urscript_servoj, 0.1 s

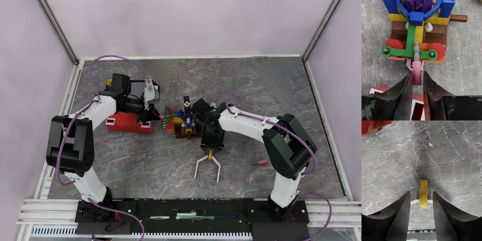R joints 42 105 68 -48 5 53, 229 -80 38, 13 0 -99, -19 -98 -3, 29. L joints -9 100 64 -27 55 57, 347 126 106, 13 -85 -51, -99 -16 1, 11. Camera -172 6 956, 50 3 -86, 1 -100 -3
servoj([0.7340, 1.8319, 1.1913, -0.8451, 0.0871, 0.9260]) # right
rq_move(168) # right
servoj([-0.1602, 1.7430, 1.1124, -0.4639, 0.9554, 0.9865]) # left
rq_move(220) # left

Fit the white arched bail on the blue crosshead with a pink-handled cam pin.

servoj([0.7183, 1.8698, 1.2008, -0.8436, 0.0830, 0.9104]) # right
rq_move(169) # right
rq_move(255) # left
